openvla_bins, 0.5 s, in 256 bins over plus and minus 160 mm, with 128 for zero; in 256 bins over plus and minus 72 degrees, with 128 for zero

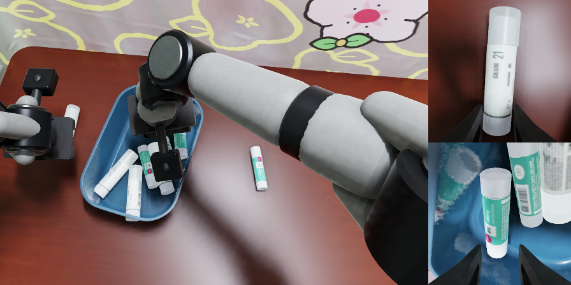R -74 -34 615, 10 17 98, -98 16 7, 31. L -277 0 615, -5 9 99, 100 1 5, 25. Camera 601, 5 -41 -91

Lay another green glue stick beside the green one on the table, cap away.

131 129 147 130 129 127 89 127 120 109 128 128 129 86
